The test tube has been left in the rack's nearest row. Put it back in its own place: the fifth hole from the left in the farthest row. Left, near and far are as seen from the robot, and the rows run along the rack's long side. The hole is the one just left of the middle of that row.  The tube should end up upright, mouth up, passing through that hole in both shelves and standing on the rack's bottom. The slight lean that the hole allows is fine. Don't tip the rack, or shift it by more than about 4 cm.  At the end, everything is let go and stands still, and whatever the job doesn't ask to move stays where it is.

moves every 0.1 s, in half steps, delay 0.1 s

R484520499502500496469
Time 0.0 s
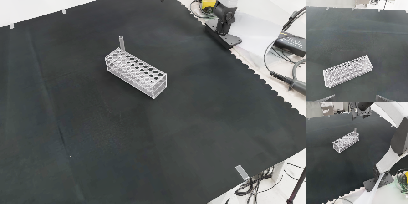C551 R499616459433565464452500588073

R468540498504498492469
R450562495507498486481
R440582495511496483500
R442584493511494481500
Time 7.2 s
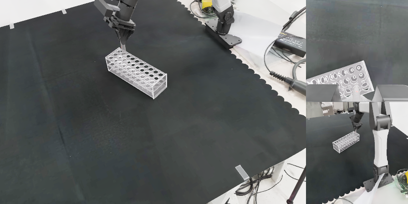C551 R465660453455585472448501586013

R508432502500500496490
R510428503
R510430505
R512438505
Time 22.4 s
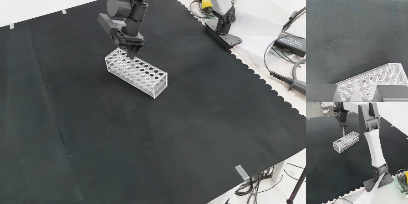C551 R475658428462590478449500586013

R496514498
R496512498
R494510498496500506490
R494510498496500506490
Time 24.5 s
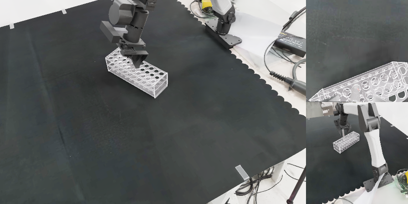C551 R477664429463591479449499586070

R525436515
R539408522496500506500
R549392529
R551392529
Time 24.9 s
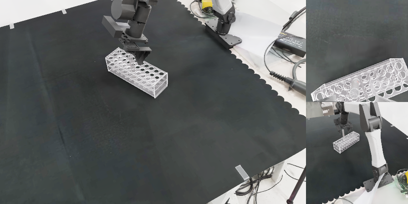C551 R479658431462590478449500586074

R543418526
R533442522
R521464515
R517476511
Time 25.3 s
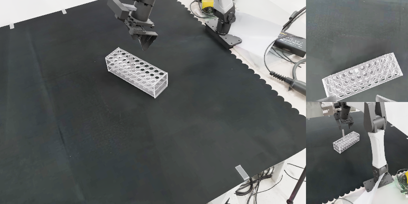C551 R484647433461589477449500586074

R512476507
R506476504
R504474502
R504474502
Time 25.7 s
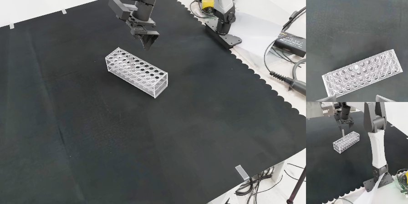C551 R485647434463590478449500586074

R502476502
R502480502
R500488500
hold
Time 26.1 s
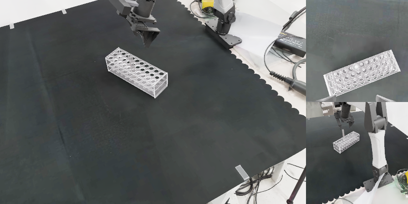C551 R486644434461589477449500586074

R500506500
R500506500
R500506500
R500506500
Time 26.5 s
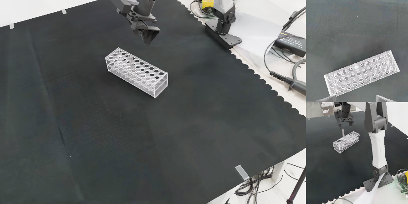C551 R486643434461589477449500586074

R500506500
R500506500
R500506500
R500506500
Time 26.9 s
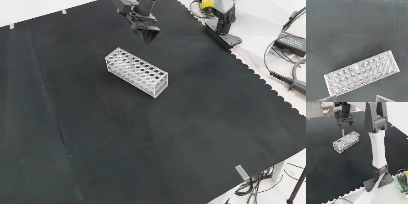C551 R486643434461589477449500586074

R500506500
R500506500
R500506500
R500506500
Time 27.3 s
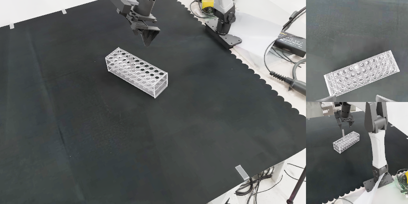C551 R486643434461589477449500586074

R500506500
R500504500
R500506500
R500504500
R500504500
R500504500
R500504500
R500504500
R500504500
R500504500
done
